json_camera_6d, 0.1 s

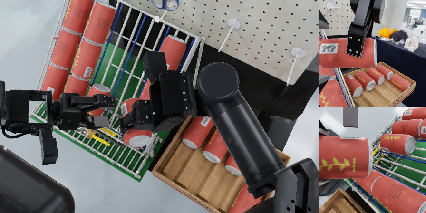R -54 54 847, -37 35 86, 92 3 38, 64. L -123 16 846, 92 3 39, -33 59 74, 71. Camera 1111, 0 -41 -91
{"right": {"position": [-0.054, 0.054, 0.847], "rotation": [-0.107, -0.935, 0.337, 0.923, 0.033, 0.384], "gripper": 0.064}, "left": {"position": [-0.123, 0.016, 0.846], "rotation": [0.201, 0.809, -0.552, -0.331, 0.586, 0.739], "gripper": 0.071}}

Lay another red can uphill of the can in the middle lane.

{"right": {"position": [-0.054, 0.054, 0.847], "rotation": [-0.108, -0.935, 0.337, 0.922, 0.033, 0.385], "gripper": 0.024}, "left": {"position": [-0.115, 0.018, 0.850], "rotation": [0.202, 0.809, -0.552, -0.331, 0.587, 0.739], "gripper": 0.088}}
